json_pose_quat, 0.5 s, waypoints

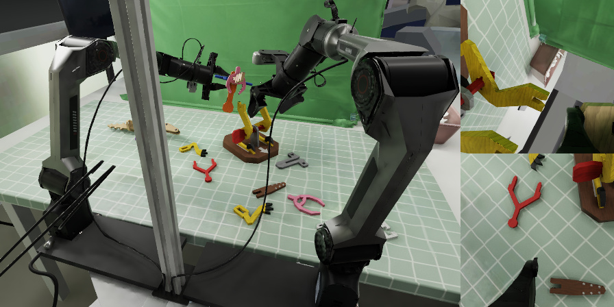R 286 -95 232, 25 46 -85, 75 -65 -13, 90. L 492 66 217, 55 -76 -35, 46 -7 89, 24. Camera -390 -207 531, 81 25 -54, 29 -96 0
{"right": {"position": [0.286, -0.095, 0.232], "rotation": [0.166, -0.884, -0.382, -0.214], "gripper": 0.090}, "left": {"position": [0.492, 0.066, 0.217], "rotation": [0.565, 0.728, 0.379, 0.085], "gripper": 0.024}}

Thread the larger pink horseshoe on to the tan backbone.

{"right": {"position": [0.283, -0.132, 0.178], "rotation": [0.096, -0.876, -0.441, -0.168]}, "left": {"position": [0.491, 0.064, 0.222], "rotation": [0.575, 0.718, 0.386, 0.075], "gripper": 0.000}}
